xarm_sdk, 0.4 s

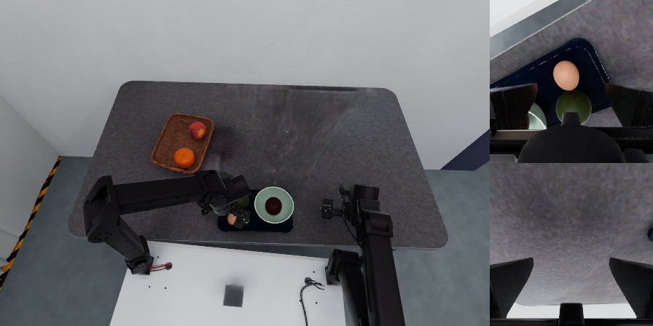R 185 -331 118, 51 -6 -86, 11 99 0, 88. L 156 48 100, 12 -10 -99, 45 89 -3, 83. Camera -170 -16 946, 53 2 -85, 5 -100 1
right.set_servo_cartesian([185.4, -330.9, 117.8, -179.8, 30.8, 174.0])
right.set_gripper_position(848)
left.set_servo_cartesian([156.1, 48.1, 99.6, -178.2, 8.8, 153.3])
left.set_gripper_position(800)

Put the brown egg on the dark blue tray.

right.set_servo_cartesian([185.3, -330.9, 117.9, -179.8, 30.8, 174.1])
right.set_gripper_position(850)
left.set_servo_cartesian([146.3, 63.7, 111.1, -178.5, 8.1, 153.7])
left.set_gripper_position(846)
